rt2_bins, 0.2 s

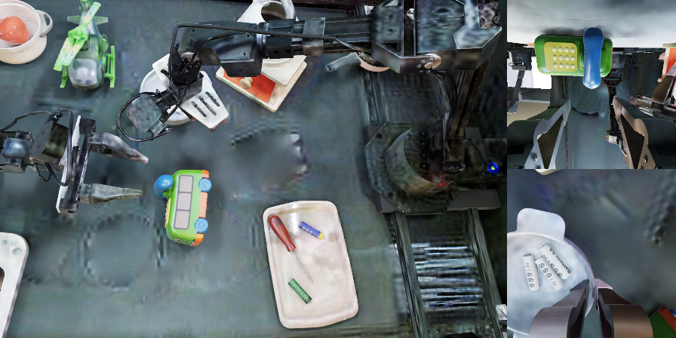R 98 -16 50, 1 1 -100, -78 -63 -2, 3. L -39 74 91, -13 -98 -16, 99 -13 -1, 48. Camera -253 3 713, 33 -18 -92, -7 -98 17

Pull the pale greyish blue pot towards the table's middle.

0 123 128 129 128 128 128 255 129 128 125 127 127 128 52
